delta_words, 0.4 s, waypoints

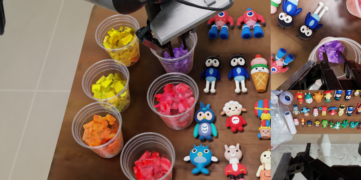R 394 354 283, 8 88 47, -99 2 14, 88. L -66 687 532, 1 100 -1, -88 0 -48, 26. Camera 754, -18 83 53, 98 21 0

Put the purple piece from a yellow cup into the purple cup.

R open 1 L left 1 up 5 away 2 tipaway 1 ccw 1 tipleft 1 close 1
